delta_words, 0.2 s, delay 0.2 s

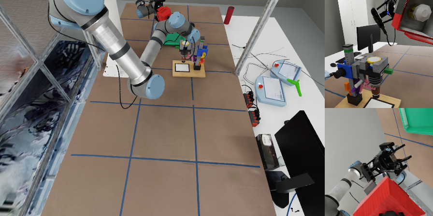R 53 589 1140, -43 15 89, -33 89 -31, 23. L 41 722 1334, 39 33 -86, -92 7 -39, 37. Camera 1005, 1 82 57, 100 -1 0

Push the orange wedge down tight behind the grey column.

R right 54 down 4 near 23 tipnear 42 ccw 5 tipleft 12 close 23 L right 11 down 17 near 2 tipnear 1 ccw 2 tipleft 4 open 1
